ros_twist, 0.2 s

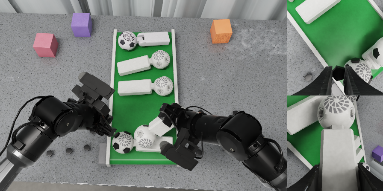R 241 -55 193, 41 45 -80, 28 77 58, 44. L 251 112 171, 31 -36 -88, -58 -81 13, 18. Camera -1 0 850, 42 2 -91, 3 -100 -1

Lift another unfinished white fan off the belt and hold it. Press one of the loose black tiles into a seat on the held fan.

right_twist: {linear: {x: -0.008, y: 0.014, z: 0.020}, angular: {x: -0.11, y: -0.17, z: 0.11}}
right_gripper: {position: 0.000}
left_twist: {linear: {x: -0.033, y: -0.067, z: 0.051}, angular: {x: -0.18, y: -0.03, z: -0.12}}
left_gripper: {position: 0.013}
